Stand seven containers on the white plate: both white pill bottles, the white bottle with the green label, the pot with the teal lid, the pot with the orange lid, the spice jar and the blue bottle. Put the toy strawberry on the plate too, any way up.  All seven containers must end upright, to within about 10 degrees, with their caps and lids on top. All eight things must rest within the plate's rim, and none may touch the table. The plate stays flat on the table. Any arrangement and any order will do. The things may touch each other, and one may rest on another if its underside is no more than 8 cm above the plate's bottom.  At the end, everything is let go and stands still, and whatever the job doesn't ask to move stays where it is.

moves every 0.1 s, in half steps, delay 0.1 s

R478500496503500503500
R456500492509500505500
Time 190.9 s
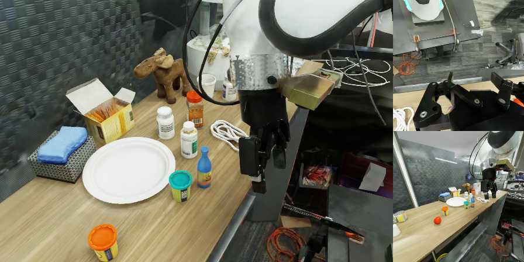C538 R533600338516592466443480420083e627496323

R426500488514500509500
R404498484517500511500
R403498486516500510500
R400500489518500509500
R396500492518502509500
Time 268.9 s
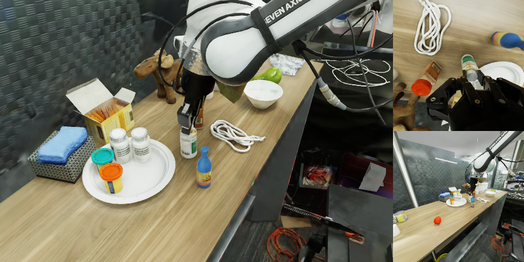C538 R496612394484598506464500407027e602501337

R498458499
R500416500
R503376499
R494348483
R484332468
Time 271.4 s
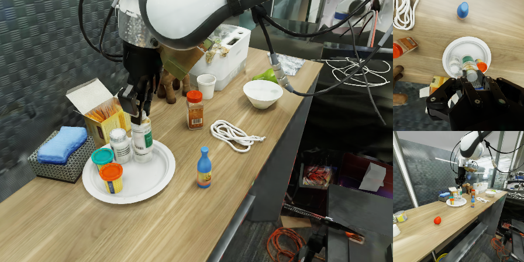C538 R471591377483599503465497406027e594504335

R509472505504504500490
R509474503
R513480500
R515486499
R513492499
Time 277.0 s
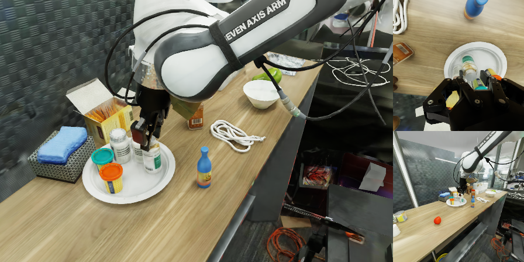C538 R474611380484598506464500407049e590506337

R503502499
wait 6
R503478499
R504454500
R532424488
R561402478
R589414467
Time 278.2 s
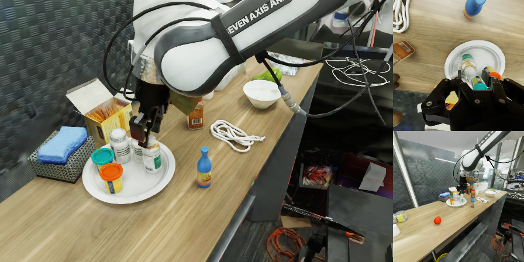C538 R475605380483598507464500407048e594504336

R609436459
R620462453
R598482459
R593492462
R585494465
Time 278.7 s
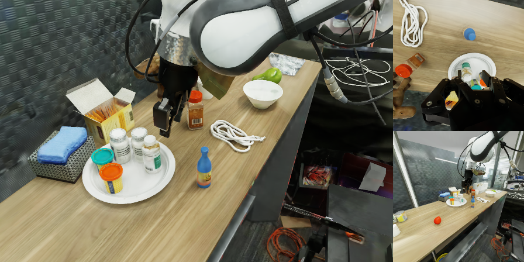C538 R489597375483598507464501407048e607499330

R580496468
R572494471
R561494473
R548500479
R536506483
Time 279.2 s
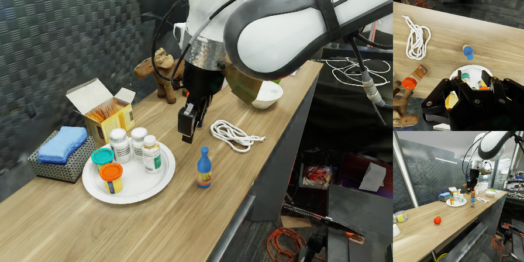C538 R500597371485599507464501407048e616497327

R526512488
R519514490
R516514491
R516512491
R514508492
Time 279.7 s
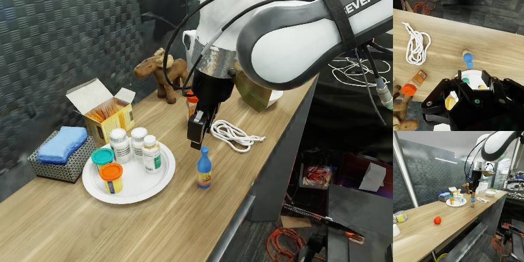C538 R503601369485599507464501407048e618496326

R511502493
R508496495
R508494496
R506492496
R506494496
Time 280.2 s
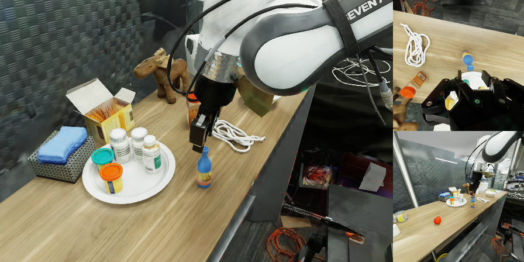C538 R504601369485599507464500407048e619496326

R505496498
R504498500
hold
hold
hold
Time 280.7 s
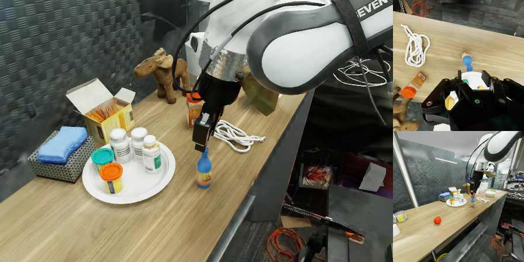C538 R505601368483598506464500407048e620496325

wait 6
R497520501
R497538501
R497548501
R497550501
R497540501
R497528501
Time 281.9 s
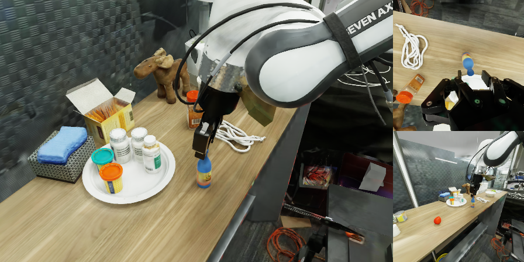C538 R505607368483598506464500407048e618496326

R499518502
R499512502
R499508502500502500460
R499506502500502500460
R499504502500502500460
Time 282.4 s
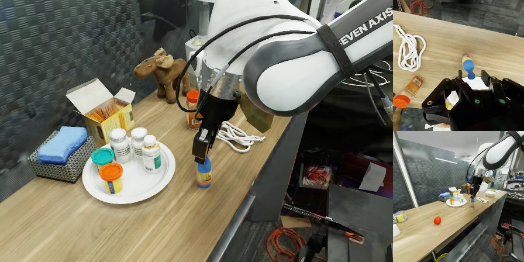C538 R504609368483598506464500407037e617497327

R499504502500502500463
R499504502500500500472
R499504502500500500481
R500504500501500498485
R502504501501500498485
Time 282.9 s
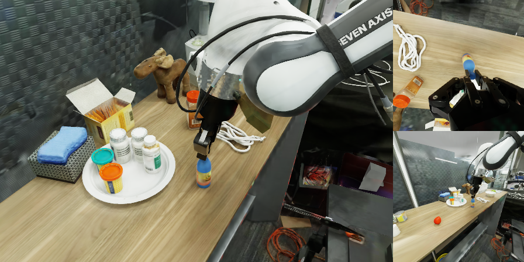C538 R504609368483598506464500407015e617497326

R502504501501500498485
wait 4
R502478501
R502454501
R502410501
R502368501
R484340503
R468330505
R446362508
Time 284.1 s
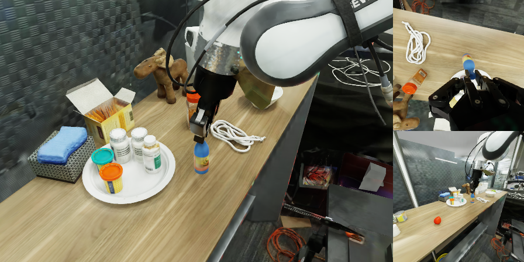C538 R502592370483598507464500407015e619496326

R428398510
R417428512
R431458509
R424466510
R419466513
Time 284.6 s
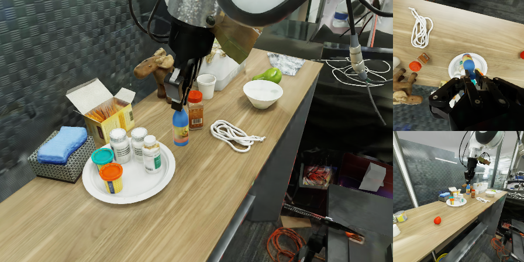C538 R490580373482598507465500406015e613497328

R408458513
R426460509
R422460510
R417462512
R406458512
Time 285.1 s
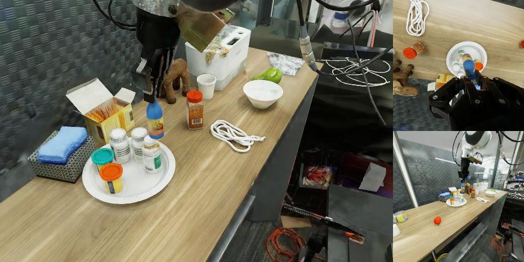C538 R476577376482598506465499406015e601501332

R424464508
R429486508
R438504505
R445512505
R452512504
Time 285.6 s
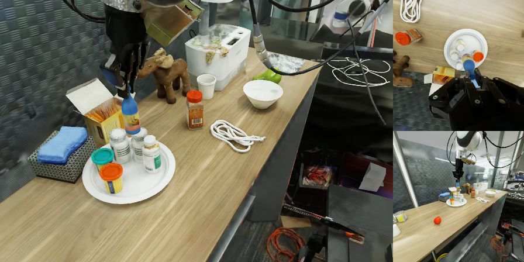C538 R464579378483598506465499406015e590506336

R464500500
R475496497
R485494494
R492494493
R495494492
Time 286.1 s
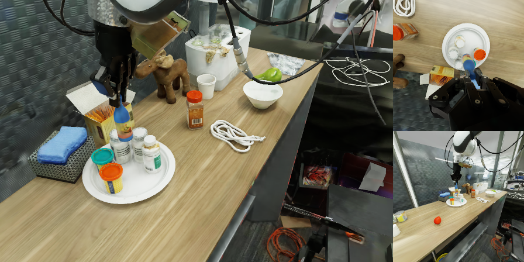C538 R461584379484599505465499406015e585509338

R493494491
R492496493
R492498493
R492496493
R494490493
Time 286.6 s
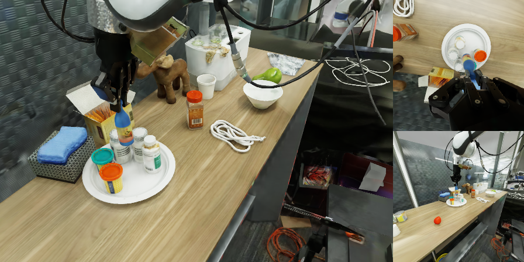C538 R460587379485599505465499406015e584510339

R495486492
R496482492
R496480492
R499482491
R502482494
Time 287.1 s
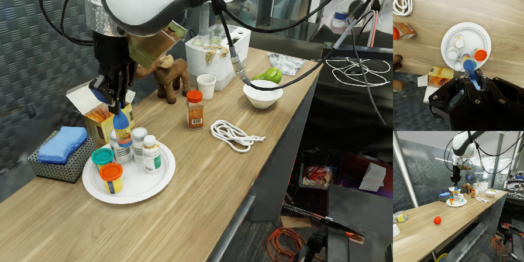C538 R459587378484599506465500406015e584510338

R503486497
R506492500
R506500502
R506504502
R506506502
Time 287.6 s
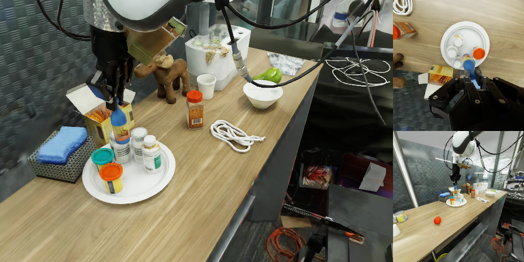C538 R459585378484598506464500407015e584510338

R504504501
hold
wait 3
R498520499
R496542499
R496560499
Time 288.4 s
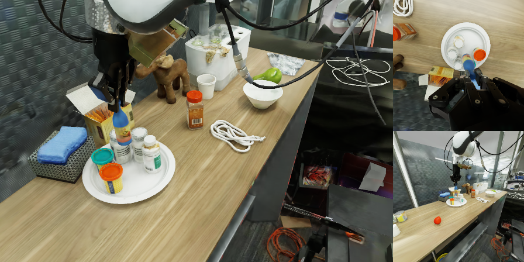C538 R460587378485599506464500407015e584510338

R493572502
R490576503
R488574504
R486556503
R486546503
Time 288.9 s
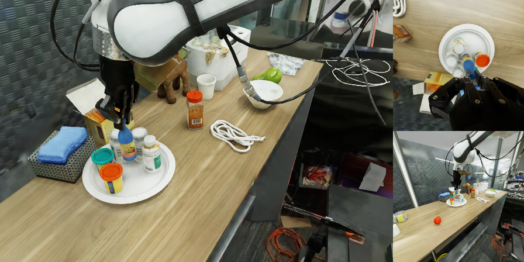C538 R461599378485599506464500407015e583511338

R486538503
R486536503
R486534503
R486530503
R486528503
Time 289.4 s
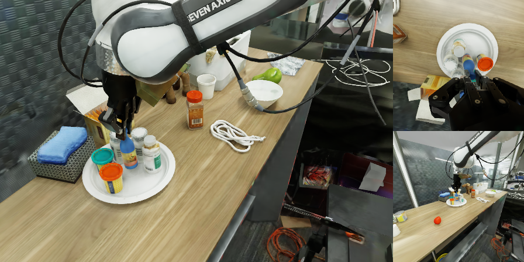C538 R461605378485599506465500406015e582512339

R486526503
R486526503
R485524505
R487518506
R488514504
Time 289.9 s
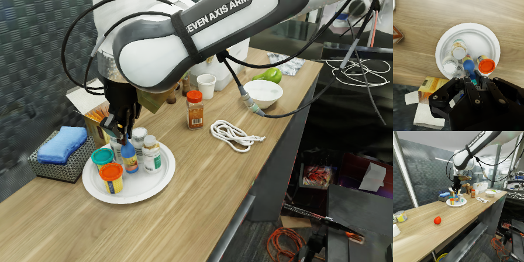C538 R461607378485599506465500406015e581512339

R486510503
R486508503
R486508503
R486508503
R488508504
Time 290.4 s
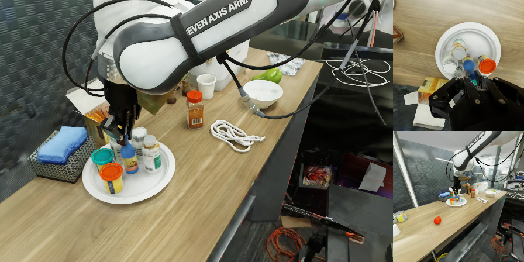C538 R460608378485599506465500406015e581513339

R490506503
R493502502
R495498502
R495498502
R495498502
hold
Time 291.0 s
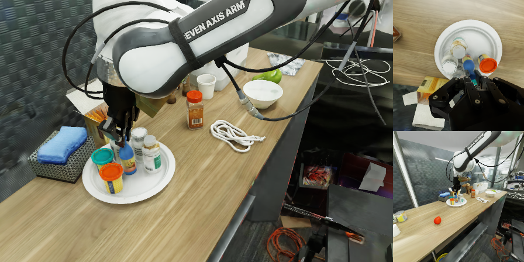C538 R459609378484598506464500407015e580513339

hold
hold
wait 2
R504500500
R504500500
R504500500498500499523
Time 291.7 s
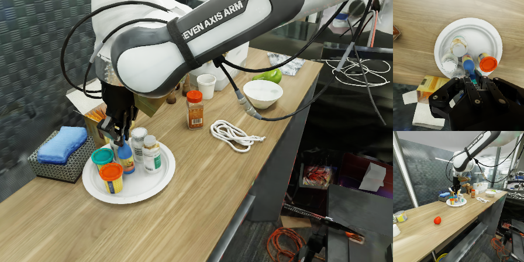C538 R458609378484598506464500407015e580514340

R504500500498500499523
R504500500498500499523
R503500497498500499515
R503500497498500499507
R503500497
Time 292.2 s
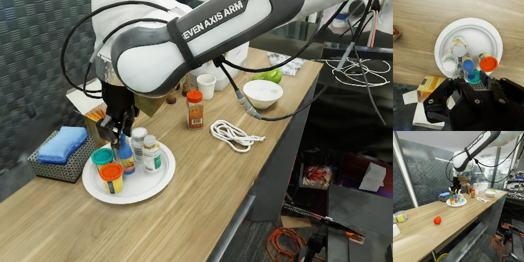C538 R458609379484598507464500407038e580513340

R503500497
R503500497
R503500497
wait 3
R501476498
R501452498
R512418513
R524392526
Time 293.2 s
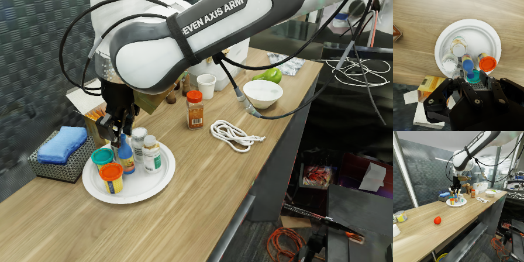C538 R459605379484599506464500407038e581512340

R543408546502500501507
R556436561502498501507
R564466570500496500506
R569494572500496500509
R574508572500496500510
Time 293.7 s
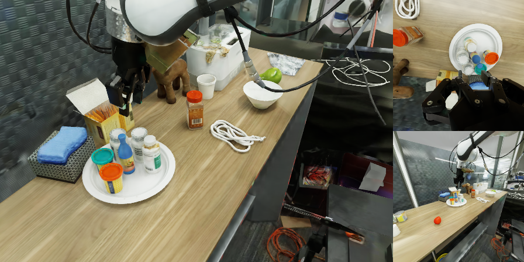C538 R467592390484599507462500407046e587509340

R575512568500496500510
R554508543
R552504545500494504509
R552504549502494505509
R559506560502496505507
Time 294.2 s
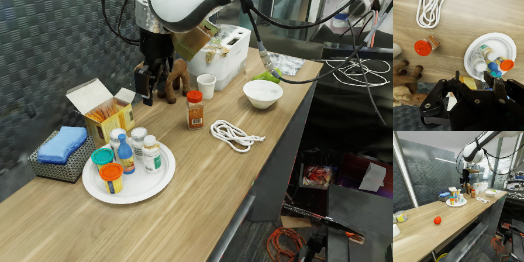C538 R478594401486599505462499407065e591507342

R544504548504496506500
R545506551504496506509
R548506554504496506509
R556508563504496506507
R543504550504496508500
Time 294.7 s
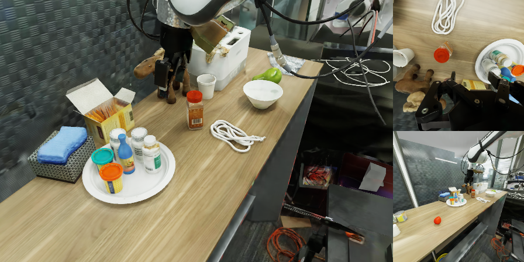C538 R488595412487599505462500407074e595506344

R541506549504496508500
R537508544504496506500
R536508541504496506500
R532508540504496506500
R526506533504496506500
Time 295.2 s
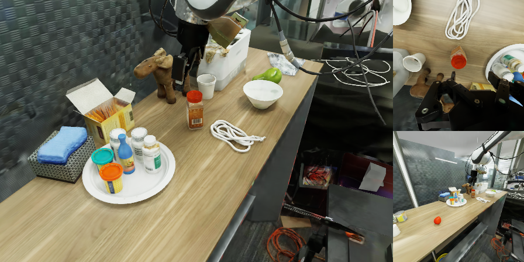C538 R496597421487599505462499407074e597505345

R519510524504496506500
R511514517504496506500
R507518511504496506500
R505520510504496506500
R504520512504496506500
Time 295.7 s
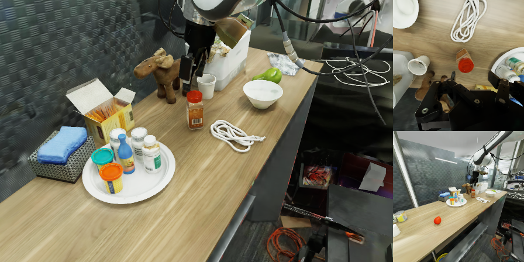C538 R498599423486599504462499407074e597505346

R505520515506496507500
R503518516506496507500
R501514513504496506500
R498510510504496506500
R496506511504496506500
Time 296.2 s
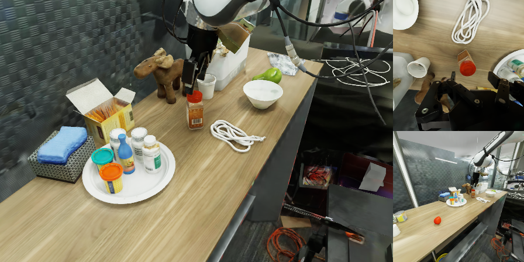C538 R499601423486599504463499407074e597505346

R496504511504498506500
R496504511505498504500
R496504511505498504500
R497506509505496504500
R498504506
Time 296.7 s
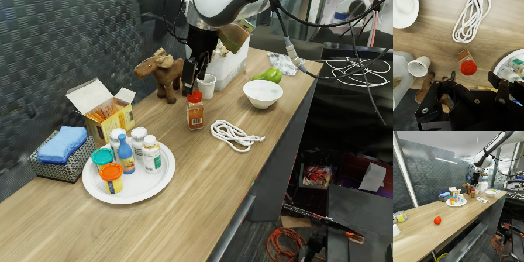C538 R499602424484599505463499407074e597505346

hold
hold
hold
hold
R501518498
R501538498
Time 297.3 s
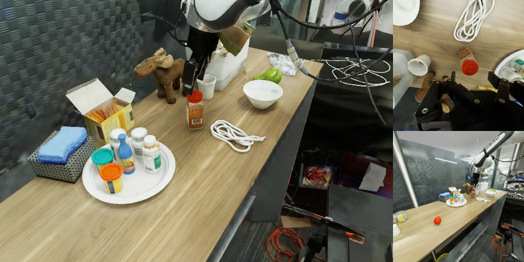C538 R499602425484598506464500407074e597506346

R501548498
R500548500
R497538501
R497528501
R497518501
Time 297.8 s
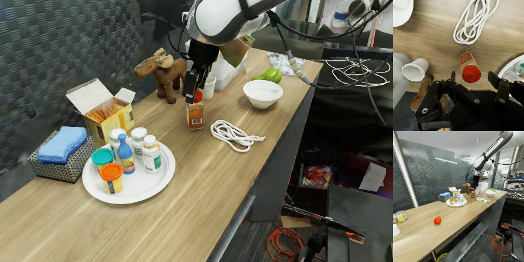C538 R499610425484598506464500407074e596506347

R497512501
R497508501500502500460
R497504501500502500460
R497504501500502500460
R496504500500500500460
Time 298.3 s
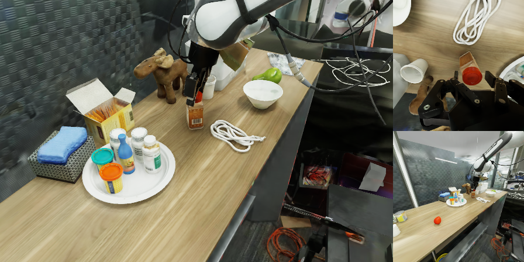C538 R499611425484598506464500407054e596507348

R497504501500500500460
R497504501500500500460
R497504501498500499460
R497504501498500499460
R497504501498500499460
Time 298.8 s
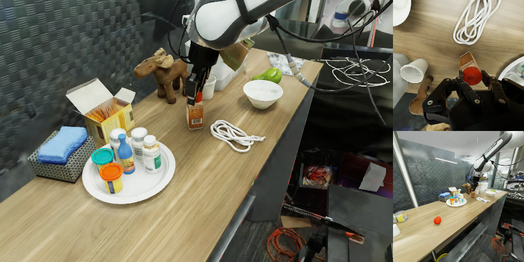C538 R499611425483598506464500407044e596507348

R497504501
R497504501
R497504501
R498504499
R498480499
R498456499
R497418490
R494380483500496500490
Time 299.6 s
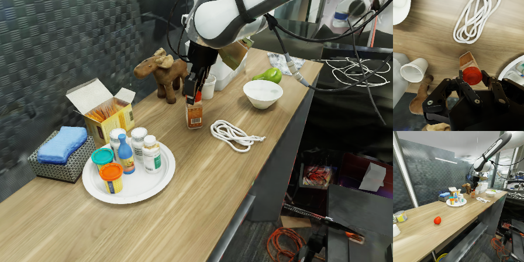C538 R498609425484598506464500407044e596506347

R484362451500490500490
R474358420501482498490
R470382402501478498490
R472410398503476499490
R475432406503478497490
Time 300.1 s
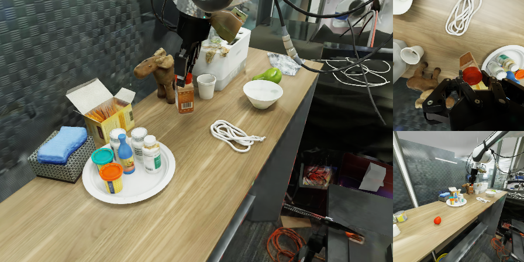C538 R490590414481598503473498404044e598504343

R479444411503478497490
R480444416504478495490
R482442417504478495490
R482440417504478495490
R481438418506478496490
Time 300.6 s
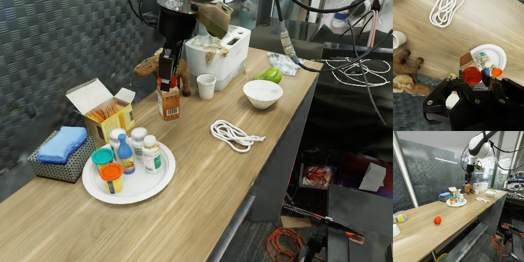C538 R483584397481598500487497401044e599503339

R481438418505478498490
R481438418505478498490
R481438418506478496490
R480438420506478496490
R478448420506478496490
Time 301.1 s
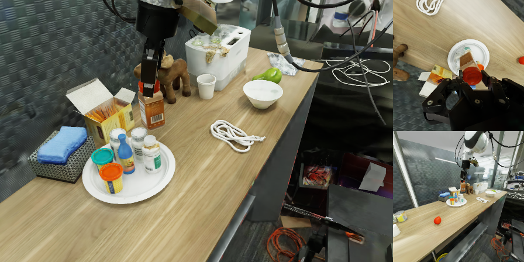C538 R475578381481598497501497400044e598503336

R477460419508478496490
R475470423508478496490
R483500443508482496490
R492522465506488496490
R497534486506492496490
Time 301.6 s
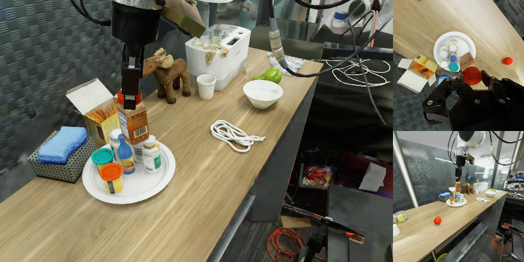C538 R469577366482598495513497401044e596503334

R500534496507496498490
R502522501508496501490
R504514500509498503490
R506506500509498503490
R508504501509498503490
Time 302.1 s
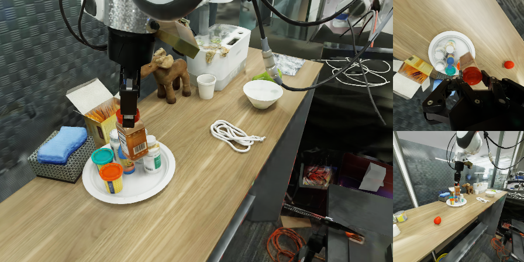C538 R468585365484599494515496401044e593504335

R508504501509498503490
R508504503508500503490
R508504503508500503490
R506504502508500503490
R506498502508500503490
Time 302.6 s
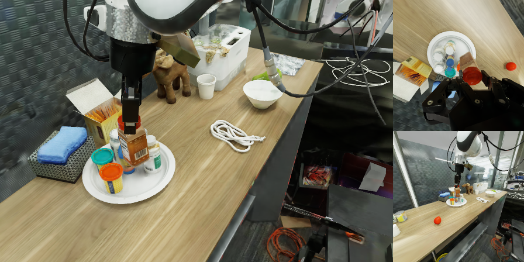C538 R468588365484599494515496401044e593505335

R506492502508500503490
R508486503508500503490
R508484503509500503490
R508482503509500503490
R509484499508500503490
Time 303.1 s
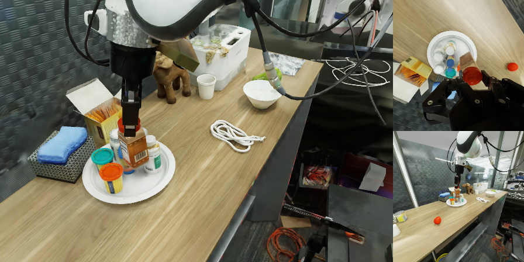C538 R468589366483598495516498401044e593505335

R511486498
R511490498
R509494499
R504500500
hold
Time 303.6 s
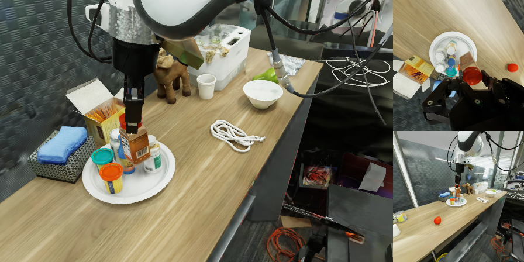C538 R470587366483598497516500401044e595503334

R497504501
R496502500
R495500502
R495500502
R495500502
R495500502
R495500502
R495500502
R497520503
R497540503
R497558501
